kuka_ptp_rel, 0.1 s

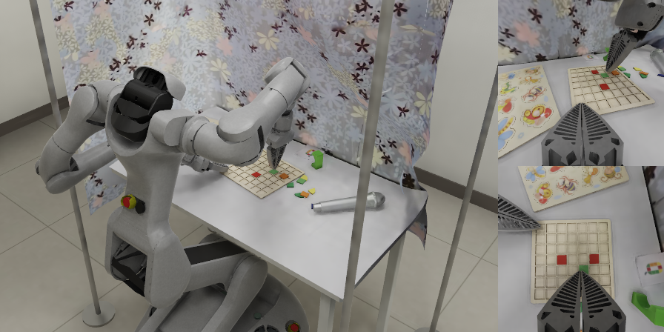R joints 33 6 -135 -59 85 -41 39, 551 52 41, 2 14 -99, 99 -16 0, 0. L joints 106 27 -7 -142 -26 52 -1, 451 194 19, 75 -25 -61, -32 -95 0, 0. Camera -855 -990 1234, 64 52 -56, 63 -77 0

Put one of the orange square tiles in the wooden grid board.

R: PTP_REL {A1 0.45, A2 -0.44, A3 0.07, A4 -0.57, A5 0.05, A6 0.13, A7 0.04}
R: GRIP(33.0)
